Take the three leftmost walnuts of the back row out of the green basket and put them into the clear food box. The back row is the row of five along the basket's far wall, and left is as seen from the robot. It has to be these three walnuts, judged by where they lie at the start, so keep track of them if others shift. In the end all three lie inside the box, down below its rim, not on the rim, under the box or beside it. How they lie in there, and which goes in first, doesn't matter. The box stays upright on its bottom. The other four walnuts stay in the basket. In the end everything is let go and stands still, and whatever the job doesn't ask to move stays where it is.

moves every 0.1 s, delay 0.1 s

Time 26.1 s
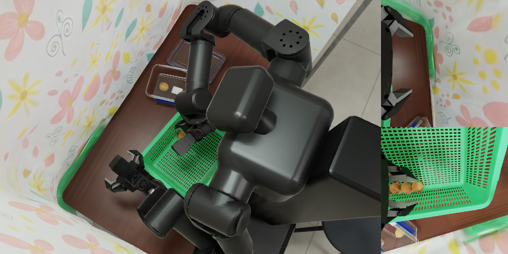C574 R496828337459591511435463567044e522749406 L440797303436560548560500580107e533787234

R503507497
R503507497e493496495
R503506496501500500500e491494494
R501503499
R501502500
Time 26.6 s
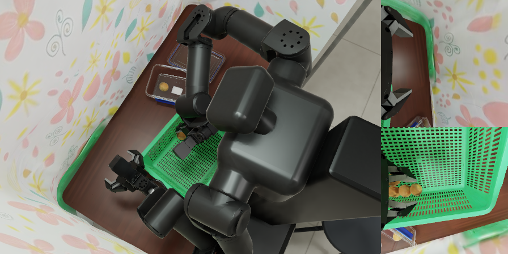C574 R496831336459590512435462566044e520748404 L440797303436560548560500580107e533787234

hold
hold
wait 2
R500503501
R499505502
R499506503499500499500
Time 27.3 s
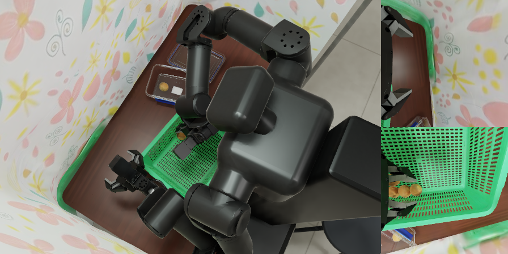C574 R496832336459590512435462566044e520748404 L440797303436560548560500580107e533787234

R500506503
R499506504
R499506503
R500506503
R500507503
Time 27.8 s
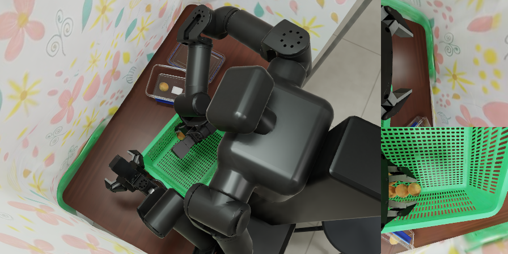C574 R495834337460591511435463566044e520749404 L440797303436560548560500580107e533787234

R500507503e499498500
R500507502e499499500
R499506500
R501506499
R502507499
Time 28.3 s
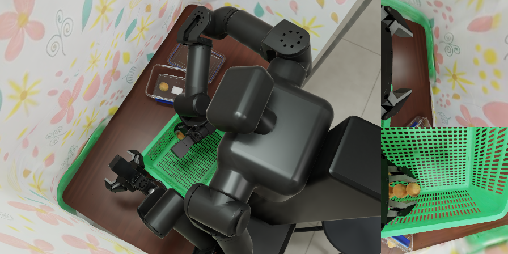C574 R495838338460591511435463566044e520749404 L440797303436560548560500580107e533787234

R502507499
R502507499
R502507499
R502507499
R502506498
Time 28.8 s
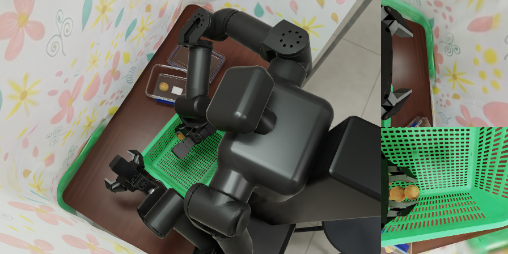C574 R495841338460591511435463566044e521751403 L440797303436560548560500580107e533787234

R502504498
R501502499
hold
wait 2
R500501500500499500494
R499500501500499500494
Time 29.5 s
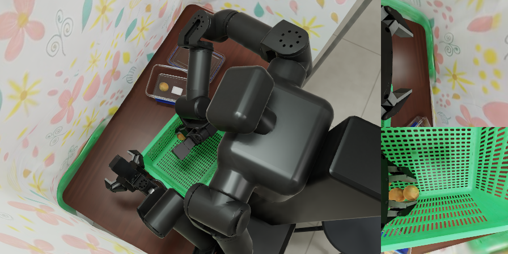C574 R495842338460591511434463566043e521751403 L440797303436560548560500580107e533787234

R499500502500500500460
R499500503500500500460
R499500502500500500464
R499500502500500500464
R500500501500500500464
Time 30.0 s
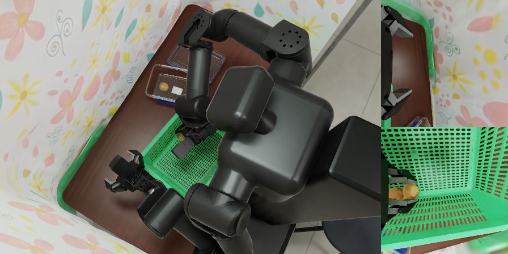C574 R495842338460591510434463566036e521751403 L440797303436560548560500580107e533787234

hold
hold
R499476500
R499453498
R494441496497504502490
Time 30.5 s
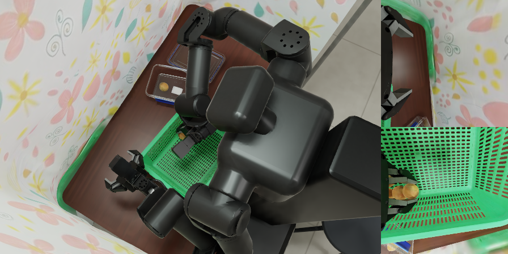C574 R496833338461591511434464566036e522747406 L440797303436560548560500580107e533787234

R494442498494508502490
R493453516492511502490
R491463534491512503490
R492480541493512502490
R493492537494510502490
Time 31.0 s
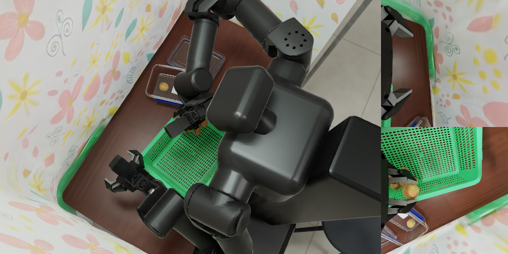C574 R492813348460592507449472581036e530736419 L440797303436560548560500580107e533787234

R495498535494509501490
R497498523497506501490
R497499524497506501490
R496501529495507501490
R495501538495509501490
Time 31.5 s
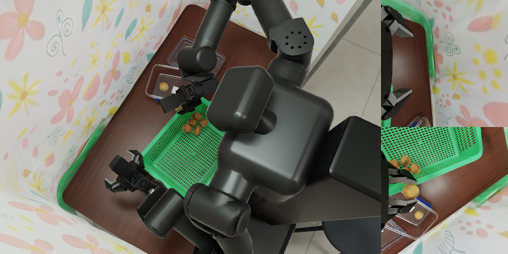C574 R491813363460592504460479589036e546732428 L440797303436560548560500580107e533787234

R497500524497506501490
R496504524497506501490
R495509528495508501490
R495511535496510501490
R498507522497506500490
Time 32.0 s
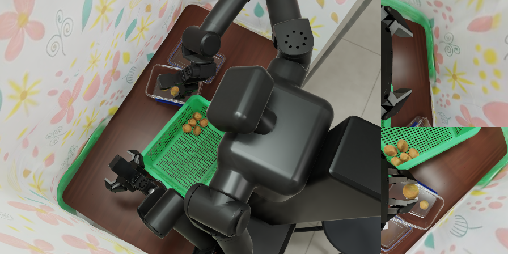C574 R488816378459591502472486595036e558730432 L440797303436560548560500580107e533787234

R498508517497504500490
R497510515497504501490
R498511515498505500490
R500510511499503500490
R500507509499502500490
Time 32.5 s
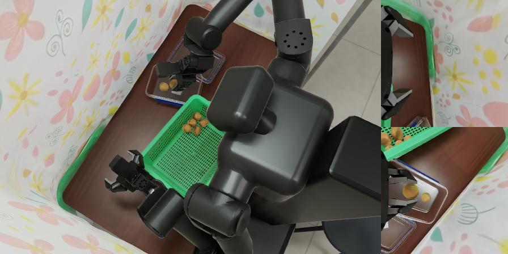C574 R487821385458591501479489597036e564731433 L440797303436560548560500580107e533787234

R501506507
R499505506499502500490
R500505506
R500505506499502500490
R500504505
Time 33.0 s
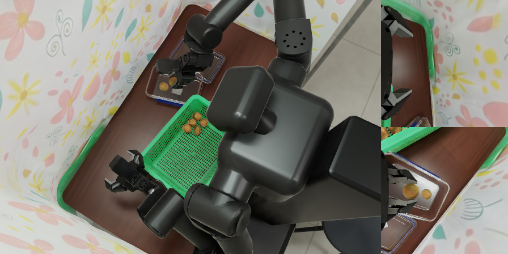C574 R487823388458591500481491598036e565731433 L440797303436560548560500580107e533787234

R500504504
R501502502
hold
hold
hold
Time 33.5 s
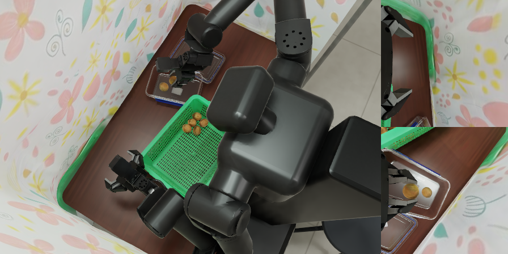C574 R487824389458591501482491598036e565732433 L440797303436560548560500580107e533787234

hold
R500514499
R500525499
R502524499
R501519499499501499490
R500517499
R501516499
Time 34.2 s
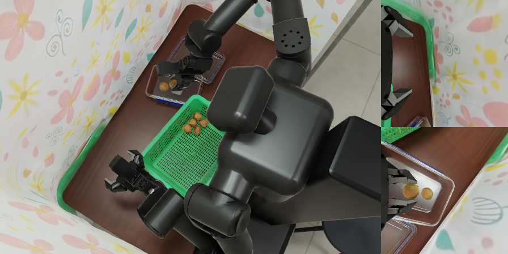C574 R487834389458591500483492598036e564735432 L440797303436560548560500580107e533787234

R500513499
R500510500
R500508500
R500506500
R500505499
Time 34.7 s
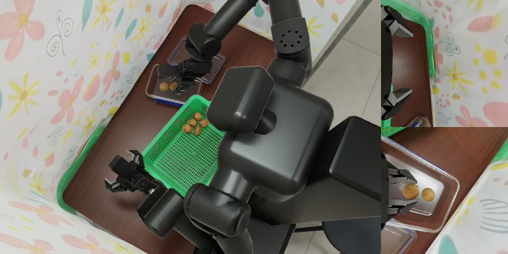C574 R487839389459591500483492598036e562738431 L440797303436560548560500580107e533787234

R499506500
R499507500
R500507500e502507498
R500504499500500500514e503505499
R500501500499500500510
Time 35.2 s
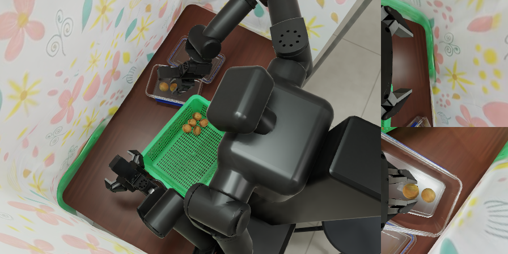C574 R487842388459591500483492598036e562740431 L440797303436560548560500580107e533787234

R499500501500500500508
R498499502
R498499501
hold
hold
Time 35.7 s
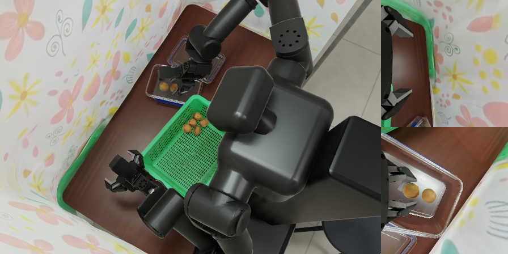C574 R487842389459591500483492598045e563739431 L440797303436560548560500580107e533787234

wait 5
R500478500
R500456500
R496443500501498502500
R497444500503497501500
R500447492506496500500
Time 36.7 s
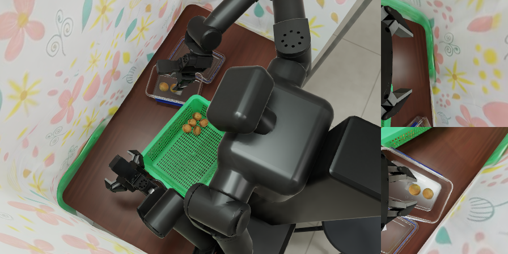C574 R488823389460592501481491598045e564733433 L440797303436560548560500580107e533787234

R502450483508494501500e494492501
R506468471507494501500e488503498
R509486464505495500500
R512495463504495499500
R512499464505495499500
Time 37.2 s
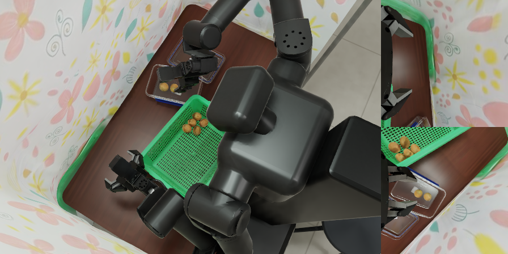C574 R490808377459591510474478594045e558732432 L440797303436560548560500580107e533787234

R513502463505495498500
R514504462504495498500
R513509464504495499500
R514514464505495498500
R514516466505496498500
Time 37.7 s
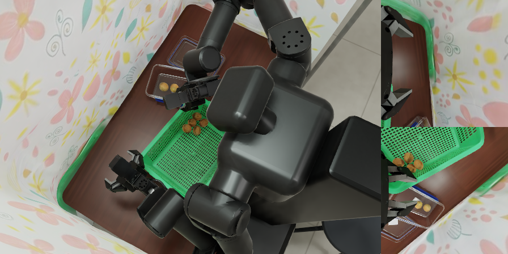C574 R496810359460590517467468589045e543739425 L440797303436560548560500580107e533787234

R513522470504496498500
R511527474505496498500e465505477
R510526478505496498500e459492476
R505515489504497500500
R504514494503498500500
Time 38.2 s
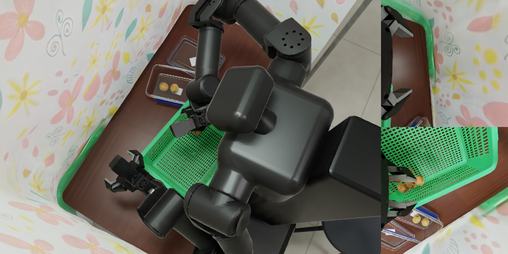C574 R500820347460589522461462584045e528743414 L440797303436560548560500580107e533787234

R504516494e485500488
R505517493501499499500e485498487
R502513496
R502510496502499499500
R503509496e489497491
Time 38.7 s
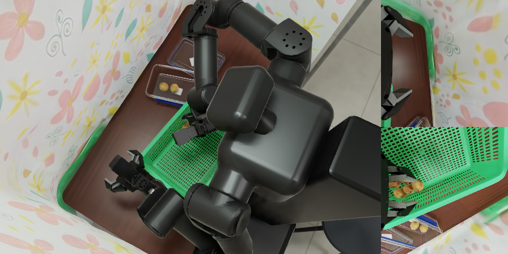C574 R501827345460589523460460582045e522743409 L440797303436560548560500580107e533787234

R503508496e489494491
R501506499
R502506499
R502506498501499500500
R503506497e492496492
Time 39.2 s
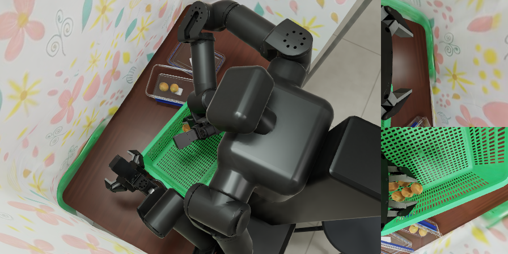C574 R501830343460589524459459582045e519743406 L440797303436560548560500580107e533787234

R502504498e493495494
hold
hold
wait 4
R499502501
R498504502
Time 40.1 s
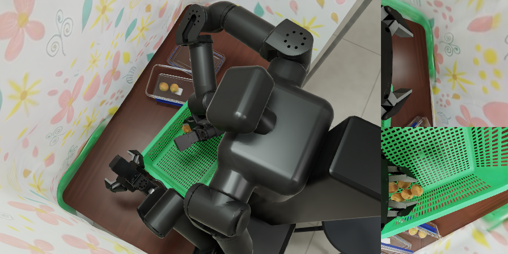C574 R502831343461589524458459581045e517742404 L440797303436560548560500580107e533787234

R497505503
R498506503
R498506503
R499506503e496496498
R499506503e496495497
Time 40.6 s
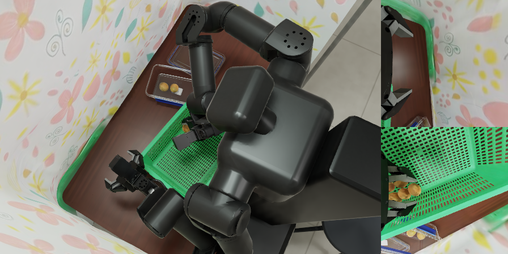C574 R501834344461589524458460582045e517742404 L440797303436560548560500580107e533787234

R498505503
R497505503500501500500
R498504502
R500504501
R501506500
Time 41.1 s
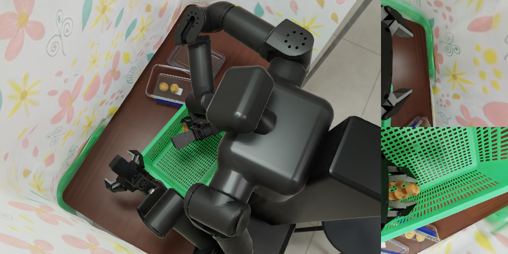C574 R499836345461589524459459582045e516742403 L440797303436560548560500580107e533787234

R501507500
R501507500
R501507500
R501507499
R502506499
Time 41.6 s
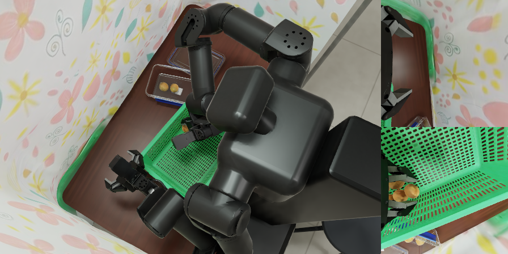C574 R500839345461589524459459582045e516744403 L440797303436560548560500580107e533787234

R502506499
R502507499
R502505499
R502503499
R501502500
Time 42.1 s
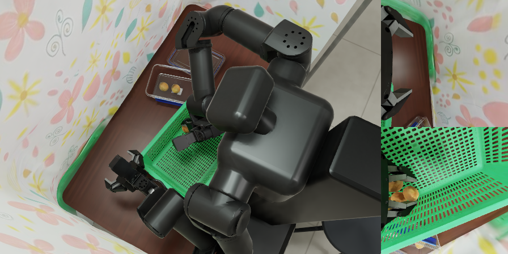C574 R500841344460589524459459582046e516745402 L440797303436560548560500580107e533787234

R501502500
R501502500
R501502500
R501502500
R501502500
R501502500
R501501501500500499493
R501501501500500499493
R500501502500500499460
R500501502500500500460
R503501500499499499466
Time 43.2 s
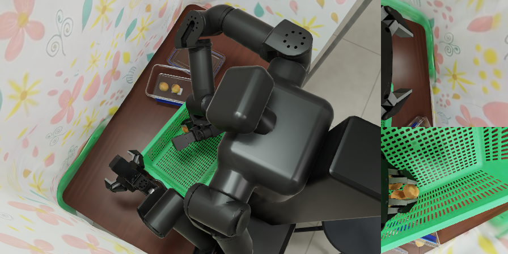C574 R499840345460588525459459582035e516744402 L440797303436560548560500580107e533787234

R503500500499499499466
R503500500500500499466
R503500500
R502501500
hold
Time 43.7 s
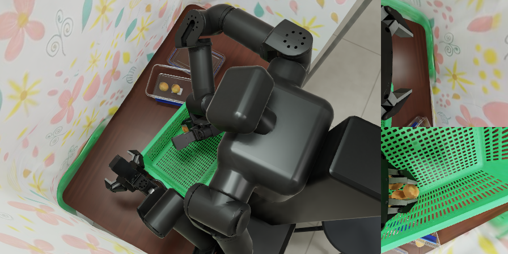C574 R500840345461589525459459582035e516743403 L440797303436560548560500580107e533787234

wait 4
R501479498
R500457497
R494444496497500501490
R494444496495500500490
R494449509494501499490
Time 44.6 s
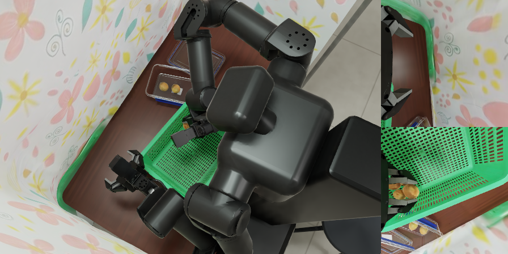C574 R501822344464591522458463583035e518733409 L440797303436560548560500580107e533787234

R493453521493502499490
R493470532494503499490
R494486535494502500490e534468530
R497495536495503499490e535475526
R498499538496503499490
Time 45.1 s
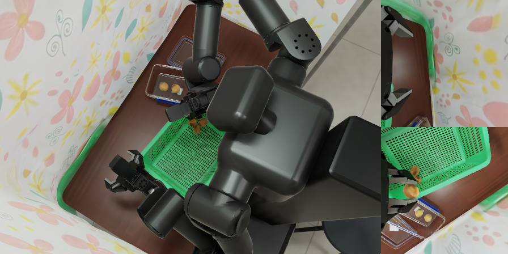C574 R499810358468594512460475588035e531717423 L440797303436560548560500580107e533787234

R497502537496502499490
R497503537496503498490
R496507536496503499490
R496512536496503499490
R499513532496503498490
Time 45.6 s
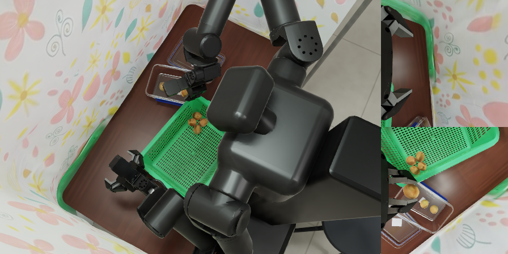C574 R499814375472596504461485591035e548714431 L440797303436560548560500580107e533787234

R498507521e519506506
R498507515499501500490e513508504
R498510512498501500490
R498510513498501500490
R499509511
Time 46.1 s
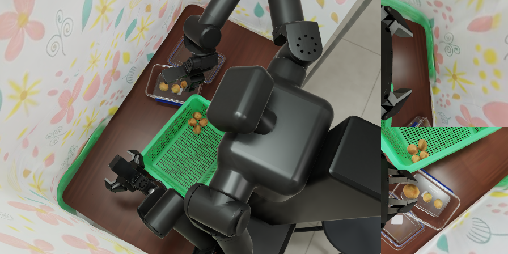C574 R498819383473596500462490592035e555716433 L440797303436560548560500580107e533787234

R500507509499501499490
R500505507
R499504507
R499504506
R500504505499501500490
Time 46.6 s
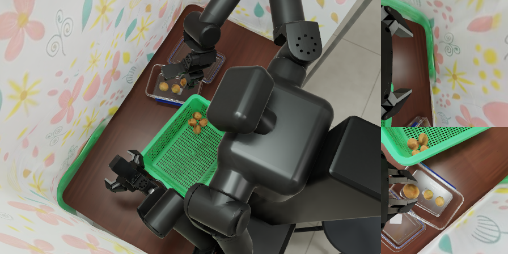C574 R498822387475597499463491592035e557717433 L440797303436560548560500580107e533787234

R499504505
R499503505
R499501503
hold
hold
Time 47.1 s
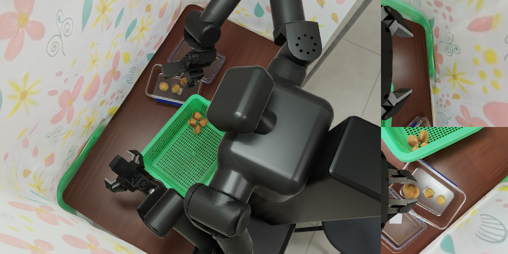C574 R498824388475597498464492593035e557718433 L440797303436560548560500580107e533787234

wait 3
R500513499
R500523498
R503522497
R502518498
R501516498
R502515498
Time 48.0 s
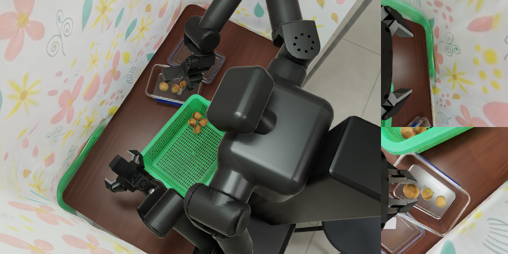C574 R498833388474597499464492593035e554722433 L440797303436560548560500580107e533787234

R501512498
R501510498
R501508498e500509499
R501507498e501508499
R500506499
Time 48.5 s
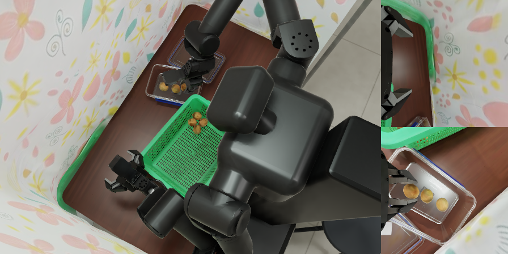C574 R498838387475597499464492593035e553725432 L440797303436560548560500580107e533787234

R500506500
R499506499
R500504498500500500514
R500502499500500500511
R500500499500500500509
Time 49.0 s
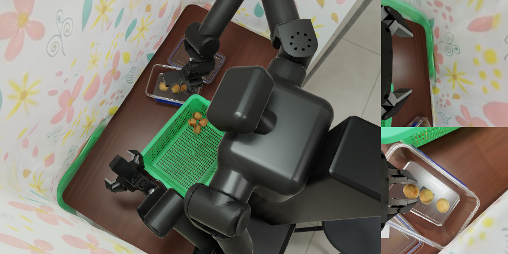C574 R498840388474597499464492593043e553727432 L440797303436560548560500580107e533787234

hold
hold
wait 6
R500476499
R500451500
R494438502500500502525
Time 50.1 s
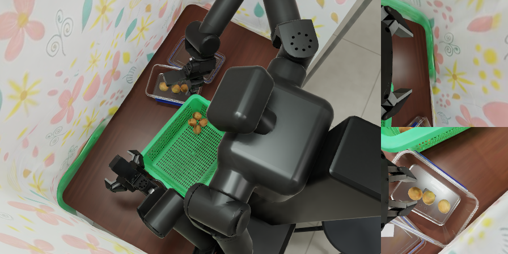C574 R500831387476597498464493593044e555724433 L440797303436560548560500580107e533787234

R494437502501500502525
R495462502501500502517e516490503
R494487502e508502501
hold
hold
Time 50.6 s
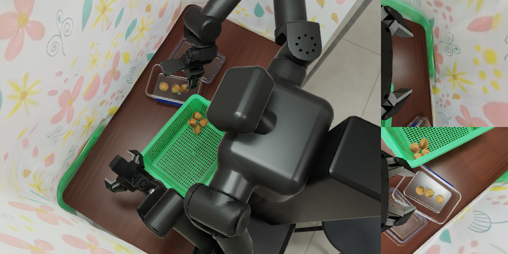C574 R498816387474597499464492593069e561717434 L440797303436560548560500580107e533787234

hold
hold
hold
hold
hold
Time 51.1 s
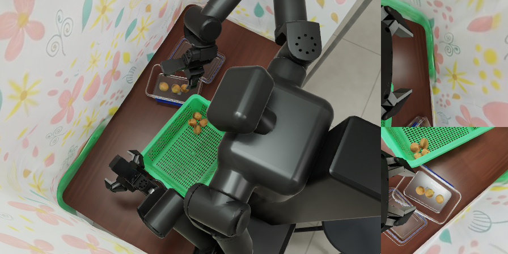C574 R498816387474597499464491593069e561717434 L440797303436560548560500580107e533787234

hold
hold
hold
hold
hold
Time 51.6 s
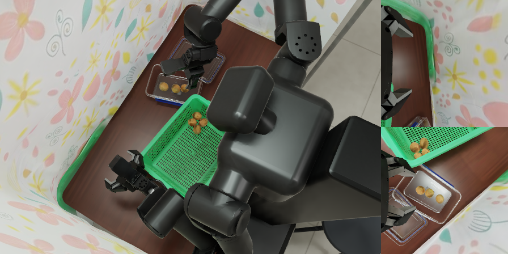C574 R498816387474597499464491593069e561717434 L440797303436560548560500580107e533787234

hold
hold
hold
hold
hold
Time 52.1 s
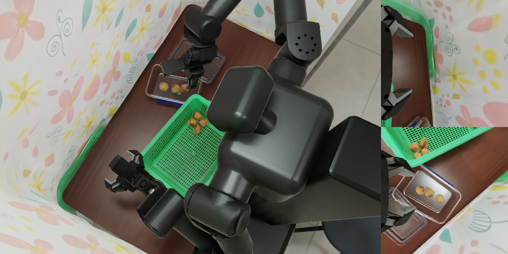C574 R498816387474597499464491593069e561717434 L440797303436560548560500580107e533787234

done
